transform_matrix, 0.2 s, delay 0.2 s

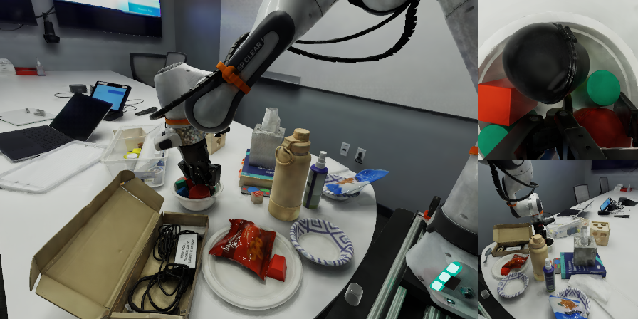R 544 195 58, -10 -24 -97, -95 -27 16, 42. Camera 81 547 444, 62 -65 -44, -69 -72 8
matrix: 0.300 -0.949 -0.098 0.544 -0.933 -0.271 -0.239 0.195 0.200 0.163 -0.966 0.058; gripper: 0.042

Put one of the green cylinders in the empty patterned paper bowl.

matrix: 0.305 -0.948 -0.091 0.541 -0.931 -0.277 -0.239 0.190 0.202 0.158 -0.967 0.059; gripper: 0.043
